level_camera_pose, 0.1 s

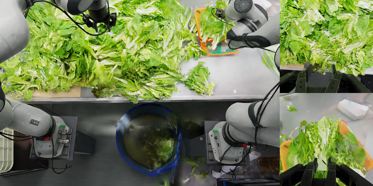R 479 1005 765, 18 86 47, 93 1 -37, 28. L -167 818 565, 0 100 0, 100 0 5, 54. Camera 1193, 0 95 31, 100 0 0
R620751441518586547593501463028 L458704391500600500600500505054

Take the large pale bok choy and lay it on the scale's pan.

R620752441518586547593501463028 L458704391500600500600500505053
